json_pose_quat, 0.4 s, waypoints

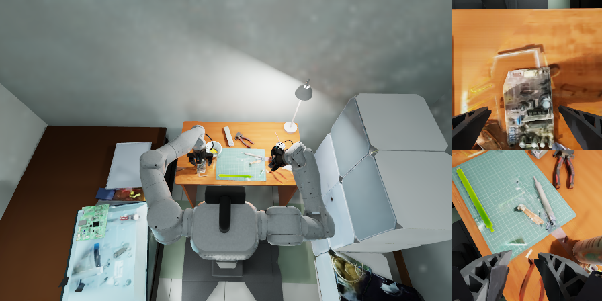R 409 -239 135, 27 39 -88, 82 -58 0, 31. L 449 165 21, -18 -1 -98, 0 100 -1, 75. Camera -180 -24 1301, 50 3 -87, 3 -100 -2
{"right": {"position": [0.409, -0.239, 0.135], "rotation": [0.113, -0.861, -0.446, -0.216], "gripper": 0.031}, "left": {"position": [0.449, 0.165, 0.021], "rotation": [0.089, -0.001, -0.996, 0.004], "gripper": 0.075}}

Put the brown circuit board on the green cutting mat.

{"right": {"position": [0.409, -0.238, 0.135], "rotation": [0.113, -0.862, -0.445, -0.216], "gripper": 0.032}, "left": {"position": [0.450, 0.167, 0.009], "rotation": [0.088, -0.001, -0.996, -0.001], "gripper": 0.076}}
